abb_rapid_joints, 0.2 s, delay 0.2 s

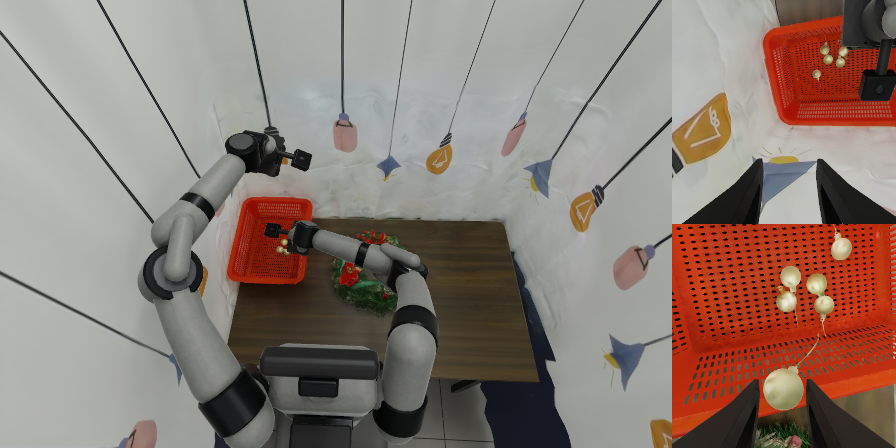R joints -51 4 -66 -88 11 69 -31, 456 125 148, 20 24 -95, 97 -15 17, 29. L joints -118 34 -99 -70 33 10 -68, 521 162 460, 26 -1 -97, -95 18 -26, 33. Camera -106 -37 1244, 51 3 -86, 4 -100 -1
T_ROB_R: MoveAbsJ [-50.7,4.2,-65.7,-88.4,10.8,68.6,-31.1], vmax, fine, tool0;
T_ROB_R: g_MoveTo 29.1;
T_ROB_L: MoveAbsJ [-117.6,33.9,-98.9,-69.9,33.0,9.8,-67.5], vmax, fine, tool0;
T_ROB_L: g_MoveTo 33.0;

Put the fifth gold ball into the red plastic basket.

T_ROB_R: MoveAbsJ [-49.5,-6.3,-68.1,-78.6,7.1,67.7,-31.0], vmax, fine, tool0;
T_ROB_R: g_MoveTo 7.5;
T_ROB_L: g_MoveTo 33.8;
